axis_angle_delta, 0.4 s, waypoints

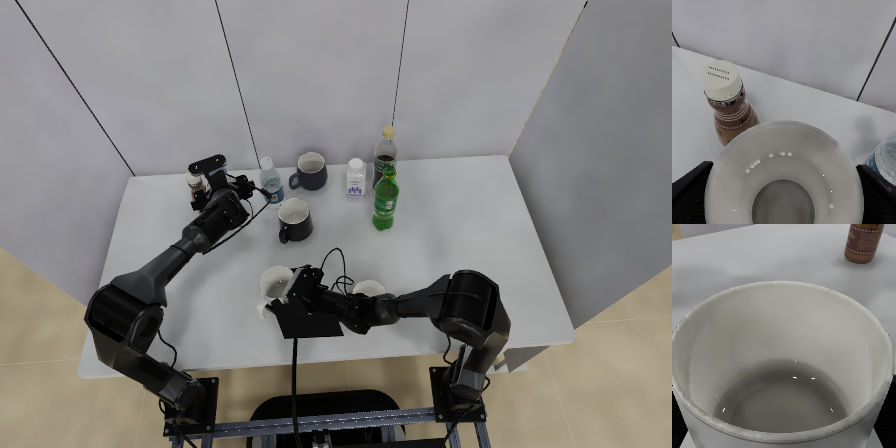R 198 89 101, 44 81 -38, 88 -48 0, 90. L 423 224 196, 71 29 -64, 37 -93 -1, 73. Camera -184 -35 975, 54 -1 -84, -4 -100 -1

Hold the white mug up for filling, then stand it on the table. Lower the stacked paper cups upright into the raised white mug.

right position: -0.3 2.0 5.1; rotation: 0.38 -0.15 0.91 10.4; gripper: 6.0
left position: -4.3 -2.0 4.5; rotation: 0.00 0.01 -1.00 12.5; gripper: 7.1
